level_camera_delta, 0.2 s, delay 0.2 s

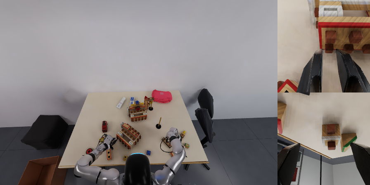R 340 945 318, 38 88 -28, 56 2 83, 67. L -194 949 362, 54 49 68, 78 0 -62, 17. Camera 1004, 0 72 70, 100 -1 0

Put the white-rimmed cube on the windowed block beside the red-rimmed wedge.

R507505497495496498501 L500500500500500500501
